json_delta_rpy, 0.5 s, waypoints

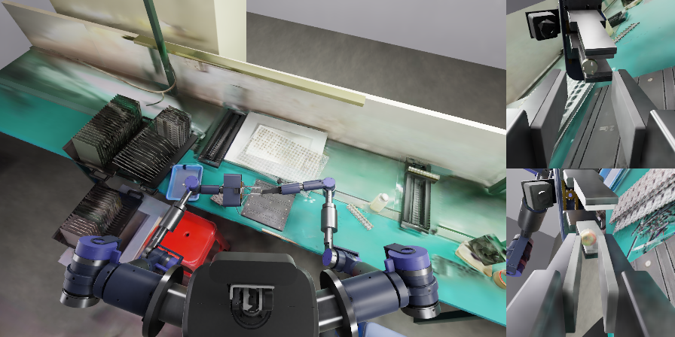R 489 -56 125, -8 98 -21, 52 -14 -84, 9. L 497 -22 121, 4 -100 -6, -85 0 -52, 26. Camera -119 6 1272, 54 0 -84, 3 -100 2

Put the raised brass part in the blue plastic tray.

{"right": {"position": {"x": -0.9, "y": -1.9, "z": -1.6}, "rotation": {"roll": -0.6, "pitch": 0.4, "yaw": 0.0}, "grip": 0.04}, "left": {"position": {"x": 0.3, "y": 1.6, "z": 0.9}, "rotation": {"roll": 0.0, "pitch": 0.0, "yaw": 0.1}}}
